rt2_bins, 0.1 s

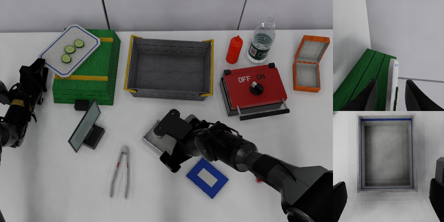R 330 -3 52, 28 34 -90, 77 -63 0, 87. L 553 370 75, 97 -18 -15, 14 -4 99, 29. Camera 17 24 924, 43 0 -90, 0 -100 0

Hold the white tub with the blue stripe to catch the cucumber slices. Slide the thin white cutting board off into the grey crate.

0 129 129 124 128 128 128 30 130 128 128 128 128 128 183
